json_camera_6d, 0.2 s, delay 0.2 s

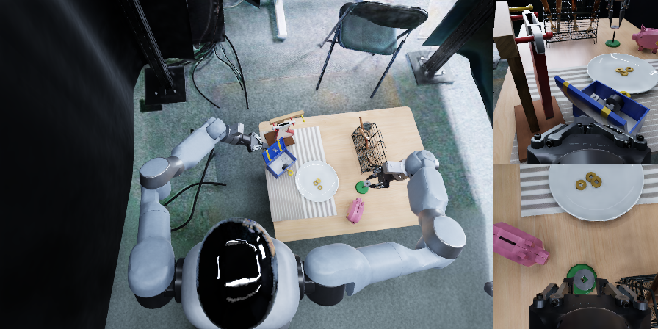R 547 84 1359, -26 29 92, 1 -95 31, 31. L 106 -75 1398, 81 23 54, -6 95 -31, 0. Camera 1393, 1 -31 -95
{"right": {"position": [0.547, 0.084, 1.359], "rotation": [-0.966, -0.085, -0.245, 0.006, -0.952, 0.306], "gripper": 0.031}, "left": {"position": [0.106, -0.075, 1.398], "rotation": [0.581, -0.219, -0.784, -0.063, 0.948, -0.312], "gripper": 0.000}}

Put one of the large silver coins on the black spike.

{"right": {"position": [0.549, 0.087, 1.361], "rotation": [-0.966, -0.082, -0.246, 0.003, -0.951, 0.308], "gripper": 0.018}, "left": {"position": [0.106, -0.075, 1.398], "rotation": [0.581, -0.220, -0.784, -0.063, 0.948, -0.312], "gripper": 0.000}}
